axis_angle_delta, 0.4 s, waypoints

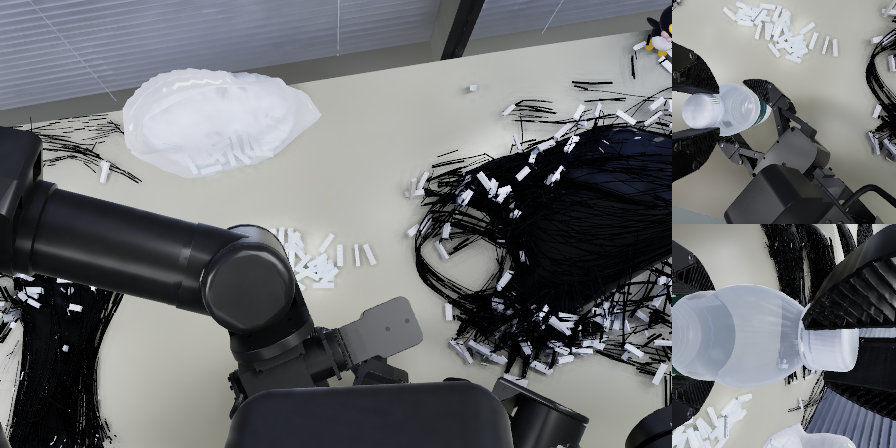R 152 65 91, 40 80 -45, 89 -45 0, 62. L 145 49 224, 0 1 -100, -97 -26 0, 30. Camera 142 5 1207, 16 -2 -99, -14 -99 0

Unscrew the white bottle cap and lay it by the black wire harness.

right position: 0.0 -0.2 -0.2; rotation: -0.81 0.58 0.04 0.7; gripper: 2.1
left position: -0.1 0.1 0.1; rotation: -0.01 0.00 1.00 47.0; gripper: 0.0
